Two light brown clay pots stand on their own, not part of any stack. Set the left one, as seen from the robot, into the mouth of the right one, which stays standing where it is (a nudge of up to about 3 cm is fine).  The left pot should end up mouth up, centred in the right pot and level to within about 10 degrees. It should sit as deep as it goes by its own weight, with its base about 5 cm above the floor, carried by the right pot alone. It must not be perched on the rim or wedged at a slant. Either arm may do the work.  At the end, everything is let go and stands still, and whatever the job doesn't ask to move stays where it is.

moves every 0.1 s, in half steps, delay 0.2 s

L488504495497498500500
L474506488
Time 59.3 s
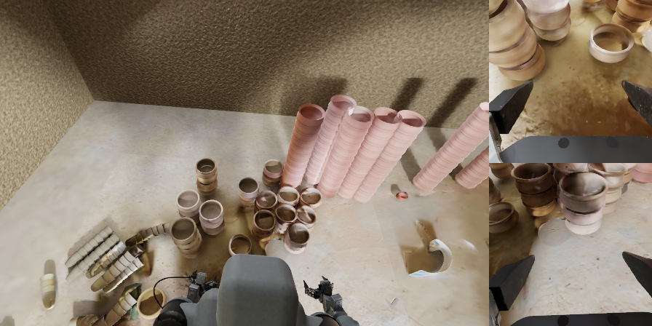C548 R597828351484557581598500519101e608738212 L461831358517562577598500479102e428750218

L450514477494494499490e465472495
L431518469492492499490e459466495
L409526458488490502482
L398530454487488500487
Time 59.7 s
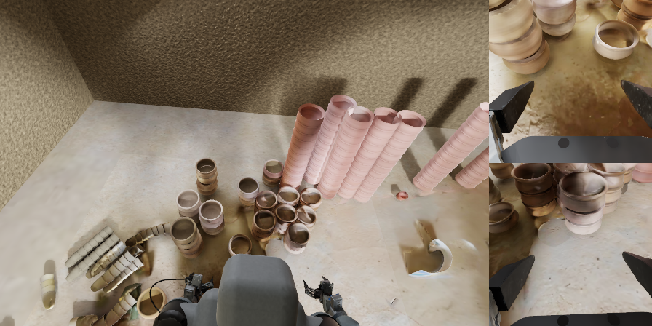C548 R597828351484557581598500519101e608738212 L455833355515564576598498482097e425747217

L390534451486486501482
L388534452486486501488
L391536449486486501482e473470496
L390540451486488501488e472474500
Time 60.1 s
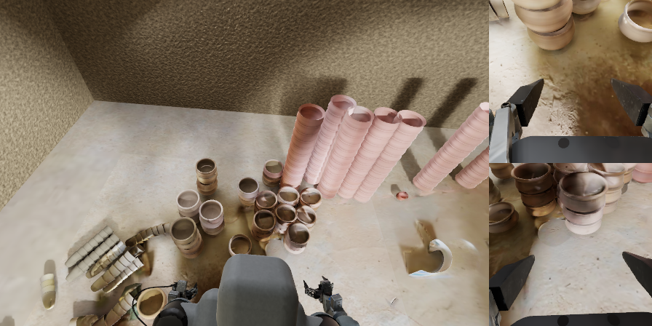C548 R597828351484557581598500519101e608738212 L436839347510570571599496491077e421741215

L391542452486488501482
L391544452486486501488
L403546458487488500491
L416548463487490500500
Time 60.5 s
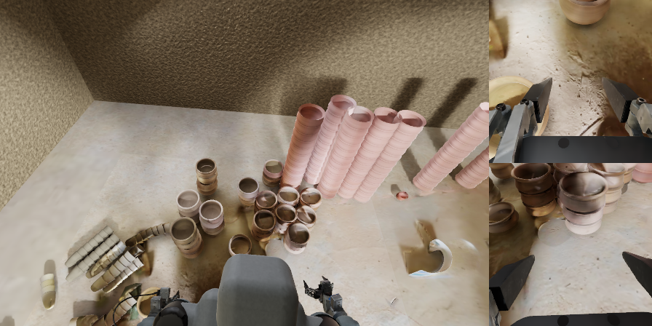C548 R597828351484557581598500519101e608738212 L415846338504576565600495500058e417737215

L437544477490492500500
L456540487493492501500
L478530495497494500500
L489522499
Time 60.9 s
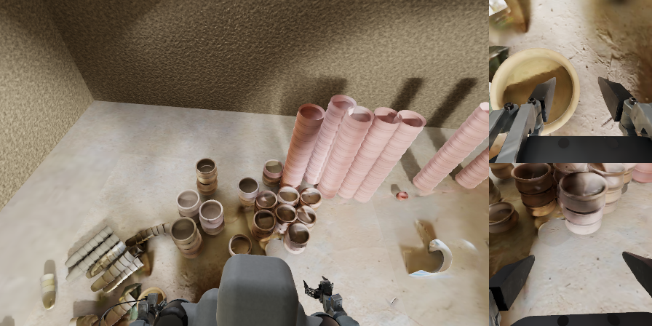C548 R597828351484557581598500519101e608738212 L401855332500581559600495507052e415738217

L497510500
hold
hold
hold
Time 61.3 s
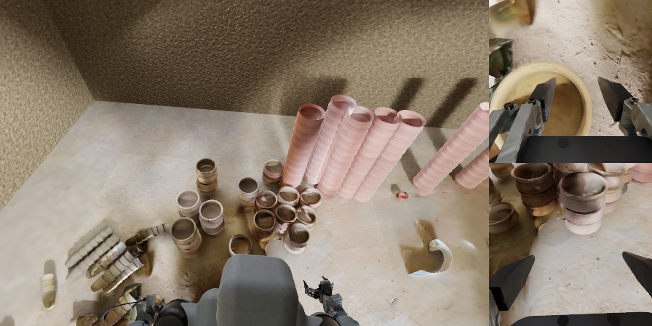C548 R597828351484557581598500519101e608738212 L398859331499581558599495509052e415740218

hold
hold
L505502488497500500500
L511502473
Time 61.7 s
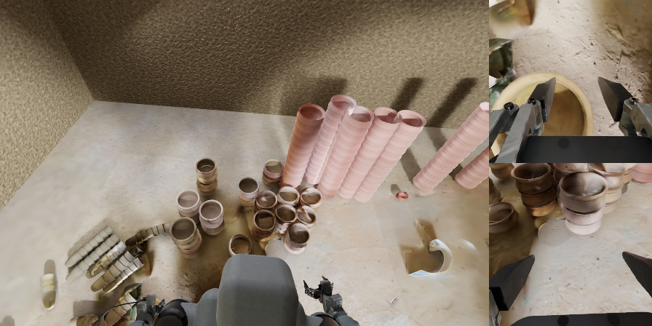C548 R597828351484557581598500519101e608738212 L398859331499581558599495509052e415740218

L519510451
L523518437
L519544454
L509566477
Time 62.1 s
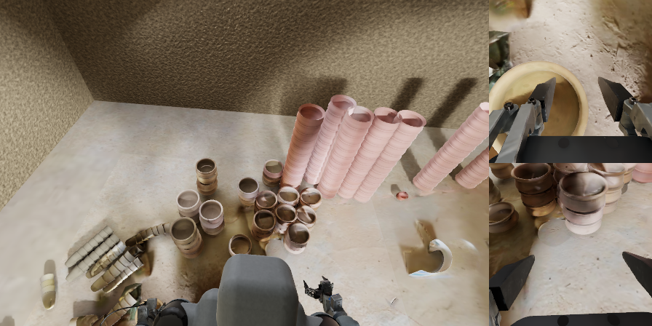C548 R597828351484557581598500519101e608738212 L401859325499582558599495509052e416738216

L502564499
L500554503
L498536504
L500524503
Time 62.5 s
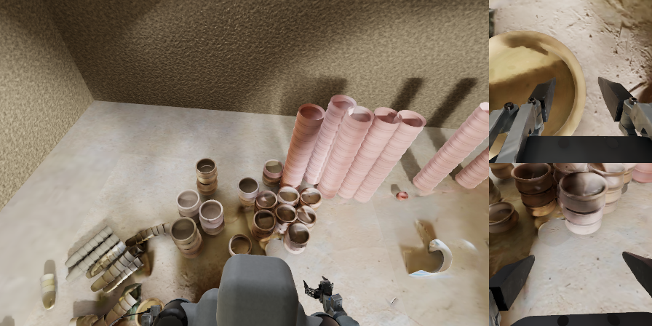C548 R597828351484557581598500519101e608738212 L403870322499582557599495509052e419742217

L498510501500500500460
L498504501500500500460
L497502500500500500460
L498500501500500500476
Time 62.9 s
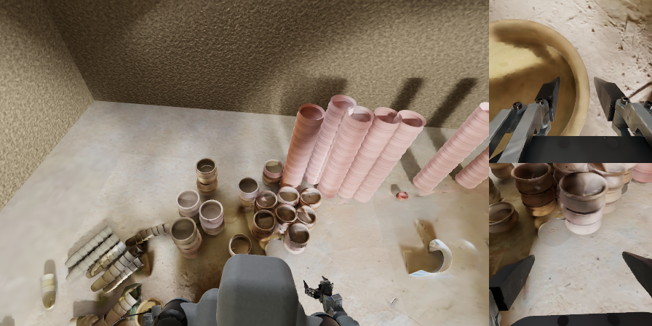C548 R597828351484557581598500519101e608738212 L403874322499582557599495509033e419745219

L494500499498500501485
L494500499498500501485
L494500499498500501485
L494500499
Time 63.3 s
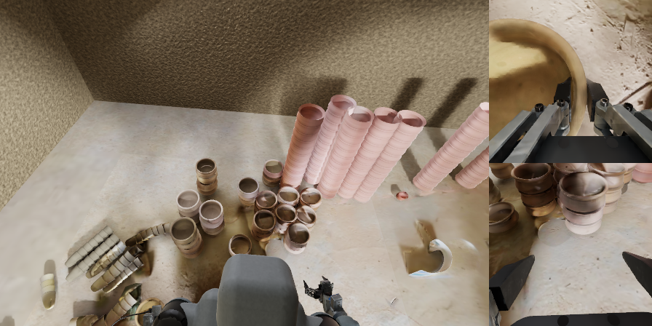C548 R597828351484557581598500519101e608738212 L404874322500582557599495509015e419745219

L494500499
L494500499
L494500499
L494500499
L494500499
L494500499
L494500499
L501486502
L508472504
L533452525
L553442542
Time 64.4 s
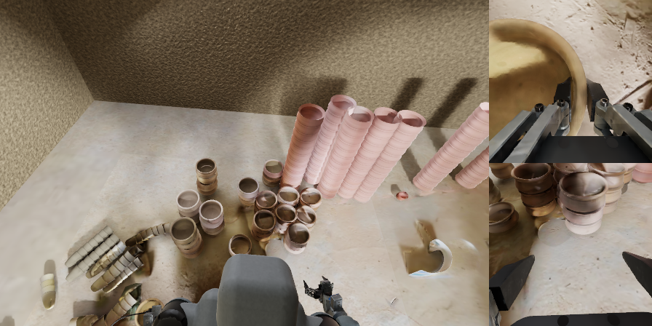C548 R597828351484557581598500519101e608738212 L404873321499583556599495509015e419745218

L583438566504508499490
L602442577504514499490
L612448586506516498490
L610452591506516498490
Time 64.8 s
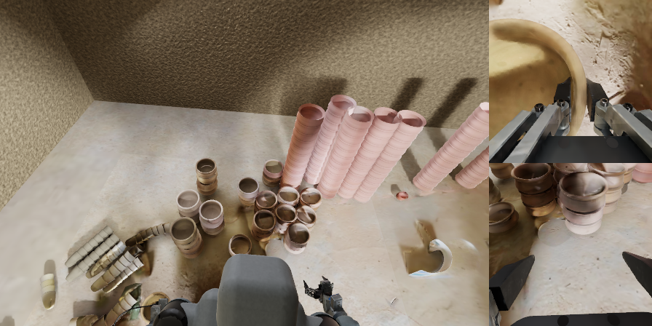C548 R597828351484557581598500519101e608738212 L415864328500584555600496507015e420744217

L609458589504516499490
L610462591504516499490e487552550
L613466591504516499490e485558561
L615468590504516499490
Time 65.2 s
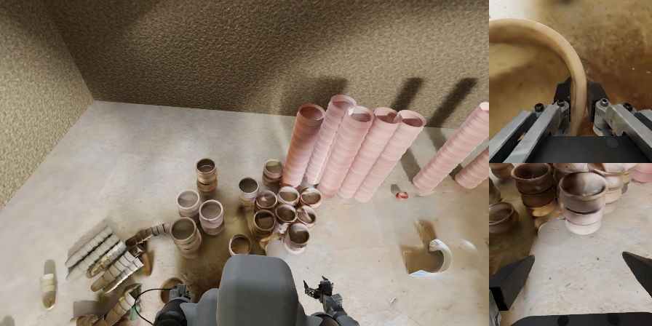C548 R597828351484557581598500519101e608738212 L436857343506583555600496496015e420751223

L615472590504516499490
L613472591504516499490
L613476591504516499490e506566593
L612480589504516499490e462552627
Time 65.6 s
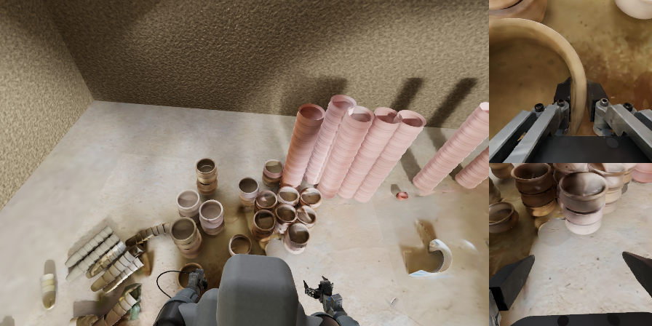C548 R597828351484557581598500519101e608738212 L457853359512583554599496485015e419764236

L612484586503516497490
L609488586503516500490
L614490585503516500490e484528660
L611492585503518500490e500522658
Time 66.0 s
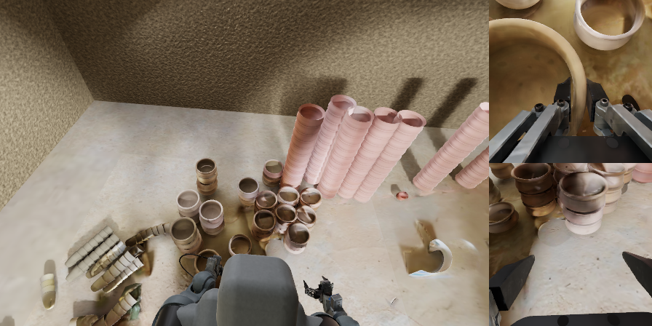C548 R597828351484557581598500519101e608738212 L479851375518583553597495476015e416774260

L608494587504518502490
L606498589504516502490
L599502577503514500490
L585504570503512500490
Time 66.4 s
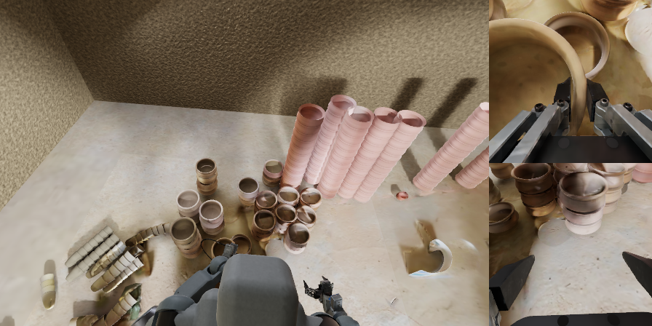C548 R597828351484557581598500519101e608738212 L501850391524582551593495465015e417779289

L564506553500506500490e536496582
L553504542e529492570
L531502531
L523498522
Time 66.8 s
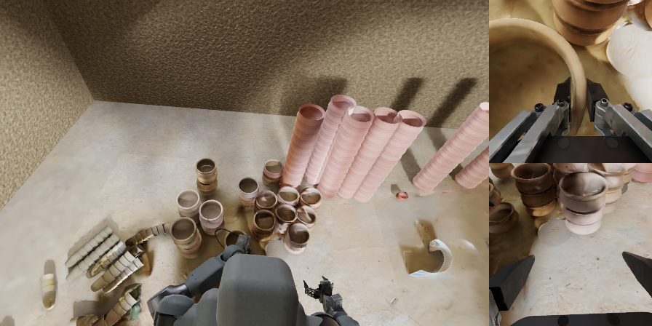C548 R597828351484557581598500519101e608738212 L517852402527583550591495459015e426780307

L512498511e499492524
L508494509e494490521
L502494509
L502494506
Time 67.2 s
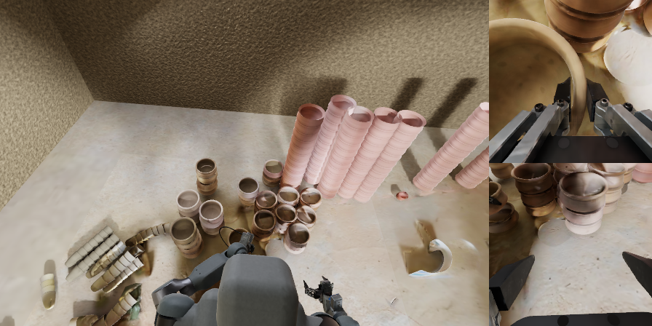C548 R597828351484557581598500519101e608738212 L520853404527583549591495459015e428779312

L504494505
L502494506
L504494505
L504494505
L504494505
L502494506
L502494506
L504494505
L504494505
L504494505
L503494503
L503494503
L503494503
L503496503
L503496503
L503496503
L503496503
L501496502
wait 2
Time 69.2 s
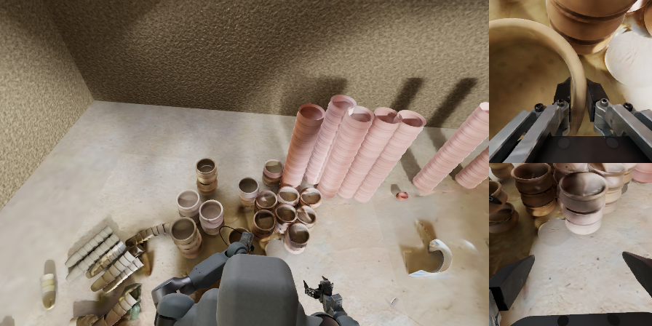C548 R597828351484557581598500519101e608738212 L520852405527582550591496459015e427778314

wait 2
L500506500
L500512497
L502518493e487486521
L504520489e483482527
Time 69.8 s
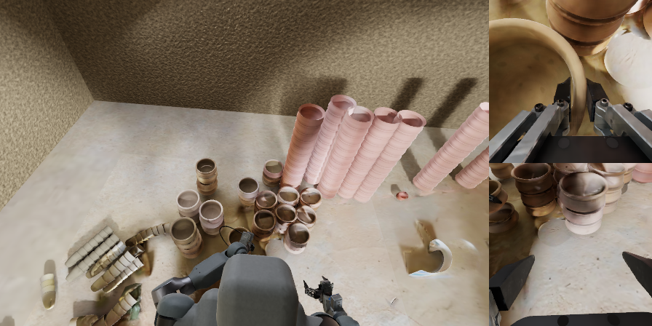C548 R597828351484557581598500519101e608738212 L520852406527582551591496459015e427778314

L498518494
L497516497
L499516493e490488519
L502514493e489484524
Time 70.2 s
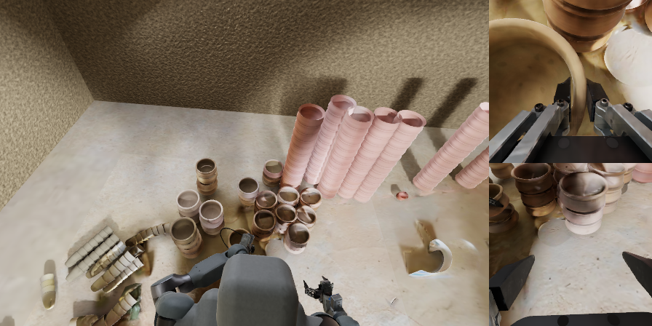C548 R597828351484557581598500519101e608738212 L521855404527582551591495459015e426776317

L497514497
L496516501
L497518500
L500518500e497488521
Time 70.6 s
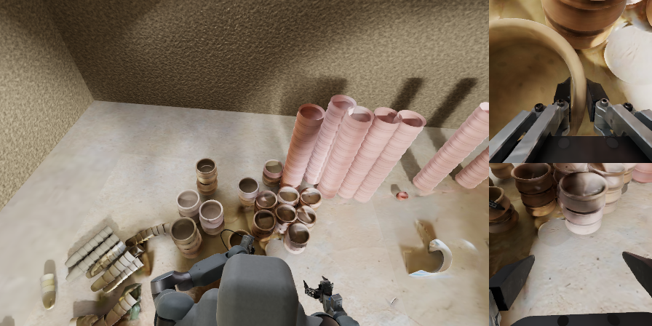C548 R597828351484557581598500519101e608738212 L521858403527582550591495459015e424774320

L502518499e496486524
L496518501
L494520502
L497514500
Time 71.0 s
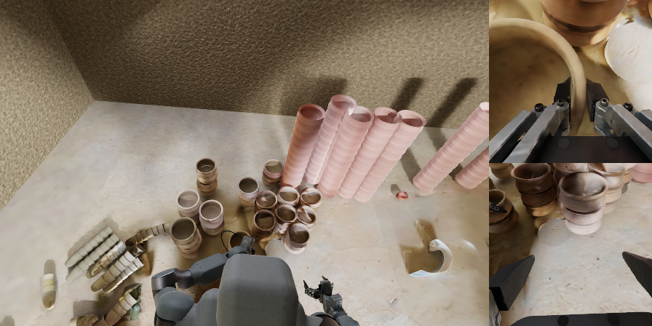C548 R597828351484557581598500519101e608738212 L521861403527582550591495459015e424773323

L500510497
L499508496e498494510
L498508494e496494508
L495508494
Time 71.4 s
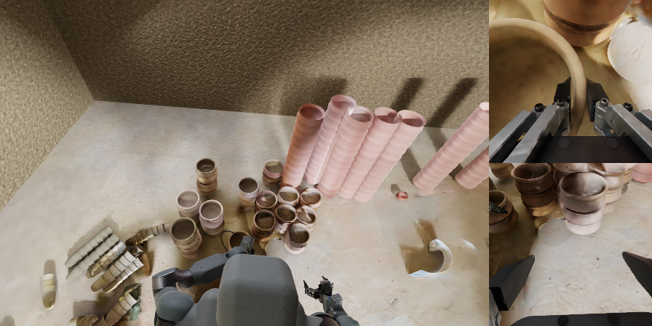C548 R597828351484557581598500519101e608738212 L521862404527582551591495459015e425773323

L493508495
L495508494
L496508495
L496508495
L496508495
L496508495
L496508495
L495508497
L500500500
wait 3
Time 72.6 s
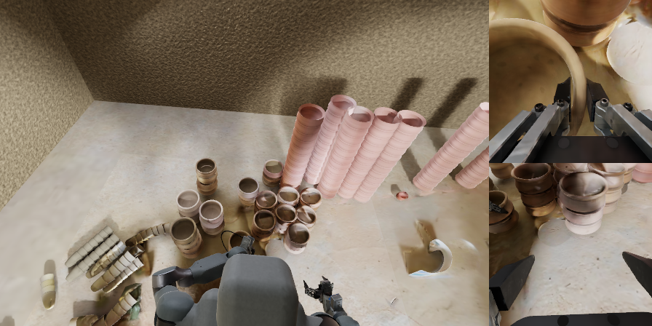C548 R597828351484557581598500519101e608738212 L522862404527582551591495459015e425772324

L499500498500500500529
L499498498502500499529
L499492498502500499525
L502486496500500500509
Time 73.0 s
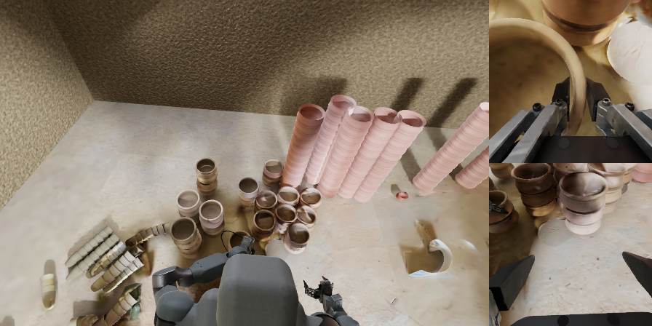C548 R597828351484557581598500519101e608738212 L521862404527582551591496459026e424772325

L501460492e482484512
L498436488e470478514
L501420492
L504420486
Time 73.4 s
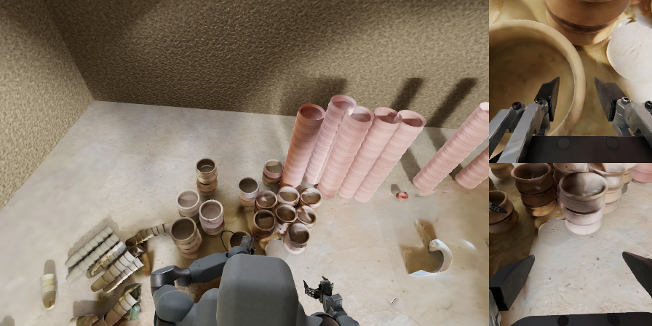C548 R597828351484557581598500519101e608738212 L520857403526582551591496460043e422770325

L504434492
L505450496
L505474496e488482517
L503488500e491482518
